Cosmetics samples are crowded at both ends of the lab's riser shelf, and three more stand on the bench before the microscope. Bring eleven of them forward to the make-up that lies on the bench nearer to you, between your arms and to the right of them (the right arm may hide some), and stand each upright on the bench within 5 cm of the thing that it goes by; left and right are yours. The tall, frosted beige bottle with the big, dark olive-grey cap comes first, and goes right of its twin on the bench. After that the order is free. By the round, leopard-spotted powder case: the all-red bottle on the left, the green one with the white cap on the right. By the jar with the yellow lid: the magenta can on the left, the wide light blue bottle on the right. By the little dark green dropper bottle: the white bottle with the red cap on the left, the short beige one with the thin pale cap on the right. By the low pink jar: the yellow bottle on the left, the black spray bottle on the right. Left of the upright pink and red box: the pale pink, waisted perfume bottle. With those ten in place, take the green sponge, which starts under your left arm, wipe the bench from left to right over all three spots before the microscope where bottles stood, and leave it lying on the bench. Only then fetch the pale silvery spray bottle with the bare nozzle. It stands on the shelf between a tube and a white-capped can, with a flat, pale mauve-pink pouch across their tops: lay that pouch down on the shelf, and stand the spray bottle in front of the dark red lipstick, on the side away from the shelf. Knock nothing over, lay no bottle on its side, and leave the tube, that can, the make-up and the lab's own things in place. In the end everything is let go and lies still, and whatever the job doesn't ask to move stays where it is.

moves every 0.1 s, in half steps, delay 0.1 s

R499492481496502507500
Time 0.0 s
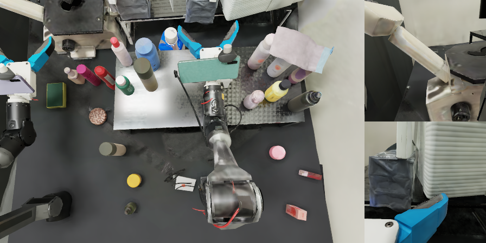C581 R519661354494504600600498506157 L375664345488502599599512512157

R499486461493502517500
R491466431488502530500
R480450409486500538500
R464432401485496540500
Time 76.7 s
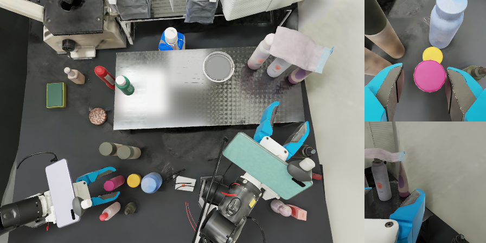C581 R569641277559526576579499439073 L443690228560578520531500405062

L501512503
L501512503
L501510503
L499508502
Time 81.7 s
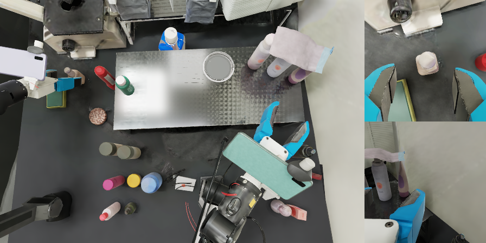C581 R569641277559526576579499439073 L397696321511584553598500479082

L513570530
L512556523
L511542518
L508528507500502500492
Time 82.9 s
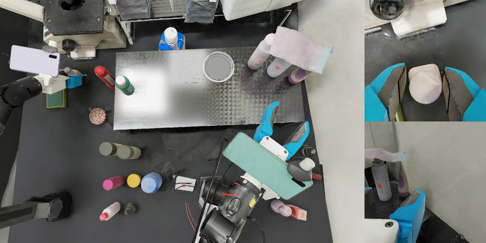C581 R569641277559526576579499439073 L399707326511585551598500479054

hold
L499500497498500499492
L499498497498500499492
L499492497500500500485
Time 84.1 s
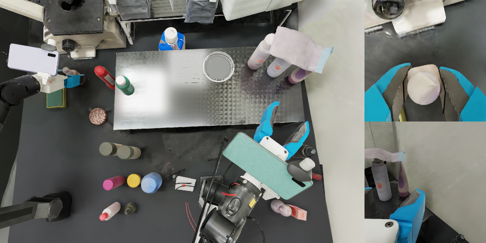C581 R569641277559526576579499439073 L398705325511586549598500479038

L501476507
L501480507
L500482504
L501488503
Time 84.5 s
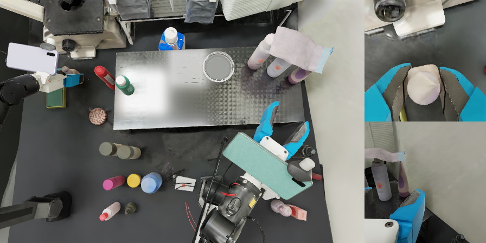C581 R569641277559526576579499439073 L398704326511586550598500479038

L500494500
hold
hold
hold
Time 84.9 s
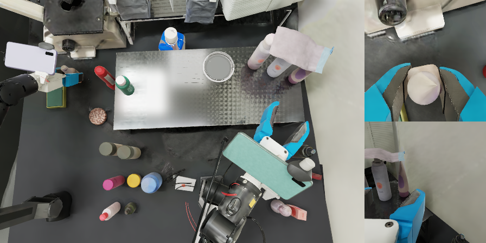C581 R569641277559526576579499439073 L398703326511585551598500479038

hold
L514490483500504500490
L528478467500508500490
L552456435497516501490
L569442410496520503490
L581432389499526502490
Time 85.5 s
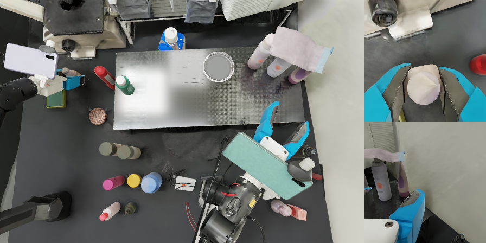C581 R569641277559526576579499439073 L404697320514585551596501473038

L586428381499528502490
L586428376502530501490
L584428375503530499490
L582430374506532497490
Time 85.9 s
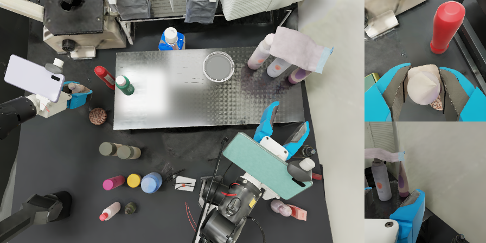C581 R569641277559526576579499439073 L418682302522584550591502458038

L581432373507534495490
L580436371510536494490
L581438369511540492490
L577448371509540492490
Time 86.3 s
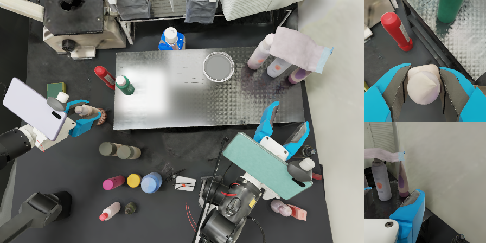C581 R569641277559526576579499439073 L432669281535579550580502440038

L572458373508542491490
L569476369505544491490
L569490365502548492490
L570512360497550496490
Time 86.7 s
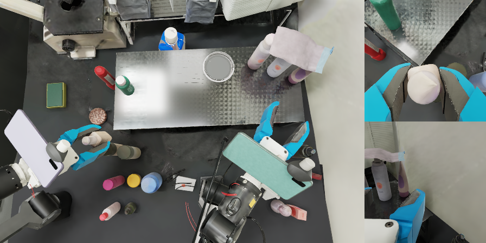C581 R569641277559526576579499439073 L444660260552574543562502422038

L566528358493550501490
L565548355488552505490
L562562353488552509490
L560576357490550510490
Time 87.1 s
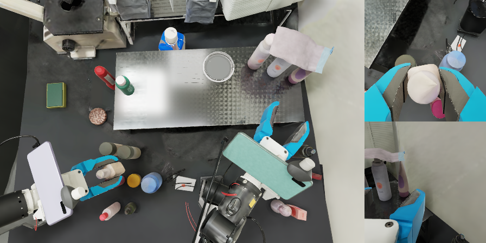C581 R569641277559526576579499439073 L453664237562575524536500407038

L564584362491548511490
L567598377493542512490
L566606388495538513490
L559618407498532512490
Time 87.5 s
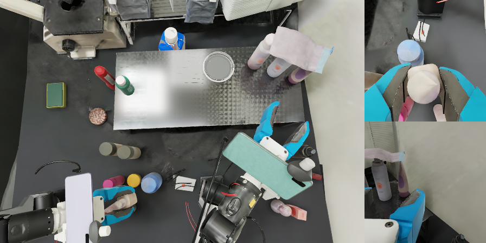C581 R569641277559526576579499439073 L461677215561579504509498400038

L553624422500526512490
L539614446501518510490
L530602464502512508490
L519580483504506505490
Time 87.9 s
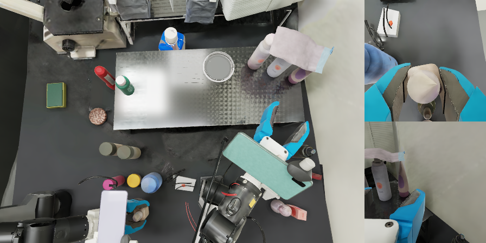C581 R569641277559526576579499439073 L468696203555584495495498400038

L512564491504504505490
L507550495
L504542500
L504532500
